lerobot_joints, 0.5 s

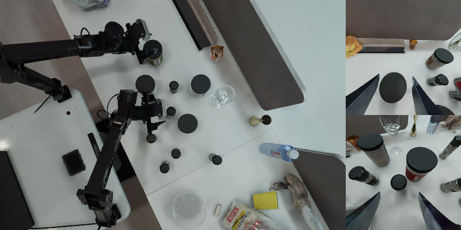R joints 52 126 109 -49 49 57, 410 11 127, 73 -24 -64, -30 -95 1, 66. L joints -4 91 69 -7 1 0, 489 278 197, 86 -7 -51, -8 -100 0, 65. Camera 417 -87 948, 4 8 -100, 91 -42 0
{"right_j1.pos": 51.9, "right_j2.pos": 125.6, "right_j3.pos": 109.4, "right_j4.pos": -48.6, "right_j5.pos": 49.0, "right_j6.pos": 57.2, "right_grip.pos": 77, "left_j1.pos": -4.4, "left_j2.pos": 91.3, "left_j3.pos": 69.4, "left_j4.pos": -7.1, "left_j5.pos": 1.3, "left_j6.pos": 0.4, "left_grip.pos": 76}

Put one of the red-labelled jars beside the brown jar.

{"right_j1.pos": 47.8, "right_j2.pos": 129.0, "right_j3.pos": 107.6, "right_j4.pos": -39.7, "right_j5.pos": 47.1, "right_j6.pos": 51.7, "right_grip.pos": 77, "left_j1.pos": -4.4, "left_j2.pos": 91.3, "left_j3.pos": 69.4, "left_j4.pos": -7.1, "left_j5.pos": 1.3, "left_j6.pos": 0.4, "left_grip.pos": 76}
